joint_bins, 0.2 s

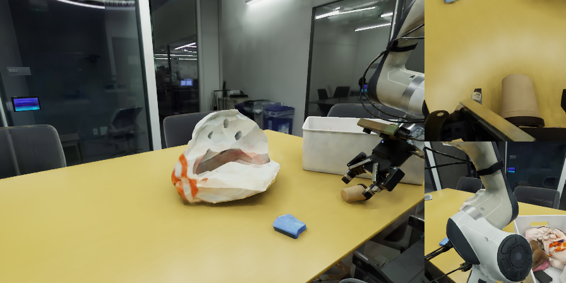R joints -28 14 -2 -151 68 135 23, 363 -72 33, 26 60 -75, 91 -41 -2, 85. Camera 2 537 343, 86 -43 -26, -45 -89 -3

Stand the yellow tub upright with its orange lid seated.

128 128 128 128 128 128 128 255
